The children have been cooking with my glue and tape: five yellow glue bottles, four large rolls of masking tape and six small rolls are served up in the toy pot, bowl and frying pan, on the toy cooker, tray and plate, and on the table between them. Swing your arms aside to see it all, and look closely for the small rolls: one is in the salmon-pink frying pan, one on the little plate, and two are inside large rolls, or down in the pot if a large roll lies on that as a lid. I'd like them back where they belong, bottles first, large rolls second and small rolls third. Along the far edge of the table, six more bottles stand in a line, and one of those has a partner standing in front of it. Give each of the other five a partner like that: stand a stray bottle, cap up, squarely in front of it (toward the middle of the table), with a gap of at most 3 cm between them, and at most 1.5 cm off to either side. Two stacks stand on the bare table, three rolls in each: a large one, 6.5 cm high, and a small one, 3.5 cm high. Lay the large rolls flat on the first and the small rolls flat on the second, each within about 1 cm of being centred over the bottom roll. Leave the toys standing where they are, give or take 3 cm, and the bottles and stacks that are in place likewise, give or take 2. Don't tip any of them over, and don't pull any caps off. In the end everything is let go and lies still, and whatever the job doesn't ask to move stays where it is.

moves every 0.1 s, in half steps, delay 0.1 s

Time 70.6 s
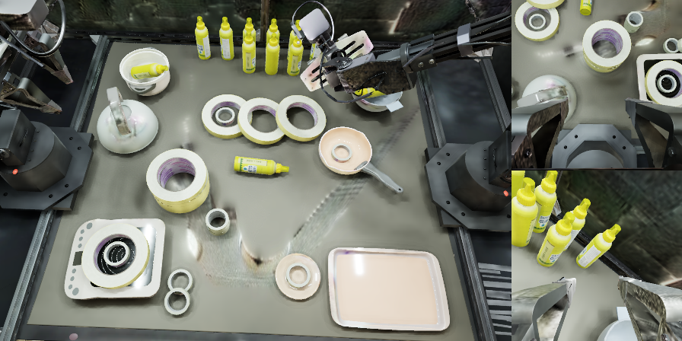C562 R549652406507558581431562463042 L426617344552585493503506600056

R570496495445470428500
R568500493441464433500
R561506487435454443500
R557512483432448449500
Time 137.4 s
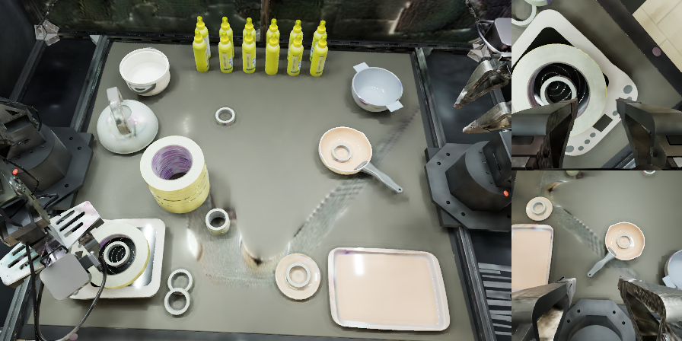C562 R583617333450586501499500400043 L428661286512598484573502568036

L496566504
L500554500
L506526492496502498500
L509510488494500496500
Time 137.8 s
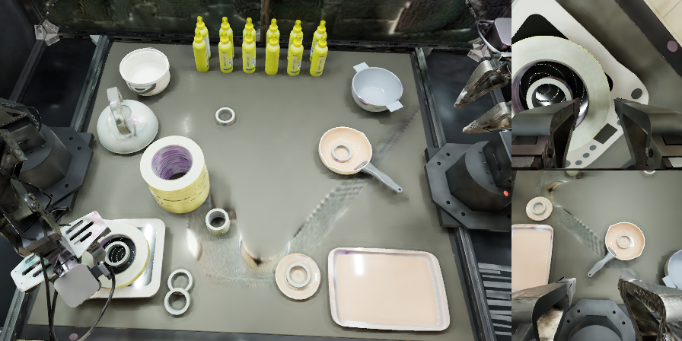C562 R583617333450586501499500400043 L428671286512598485573501568033

L508500490494500498500
L504500496
hold
hold
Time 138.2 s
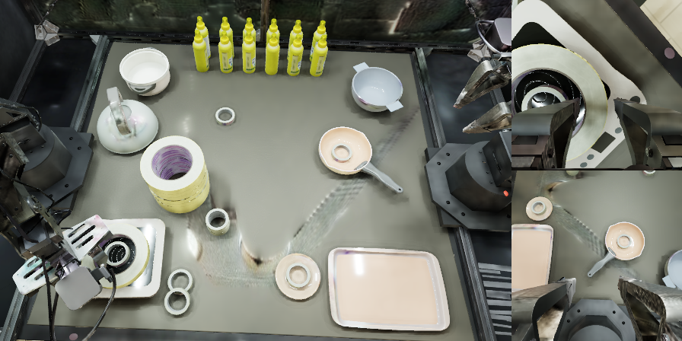C562 R583617333450586501499500400043 L429671285513598483573502568033

hold
L502500502500500500477
L500500502500500500477
L502500500500500500486
